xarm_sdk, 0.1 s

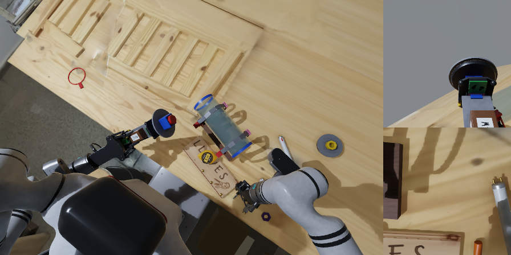R 205 -229 68, -25 6 -97, -25 -97 0, 23. L 169 156 187, 89 -46 -4, -44 -81 -40, 30. Camera 228 -95 763, 11 19 -97, 54 -84 -10
right.set_servo_cartesian([204.7, -229.1, 67.8, 179.9, 15.0, -14.2])
right.set_gripper_position(299)
left.set_servo_cartesian([169.0, 156.1, 187.5, -95.7, -66.6, -112.2])
left.set_gripper_position(395)

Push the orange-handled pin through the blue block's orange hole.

right.set_servo_cartesian([214.4, -230.7, 47.4, 180.0, 15.0, -15.3])
right.set_gripper_position(316)
left.set_servo_cartesian([169.0, 156.2, 187.3, -95.6, -66.6, -112.2])
left.set_gripper_position(0)
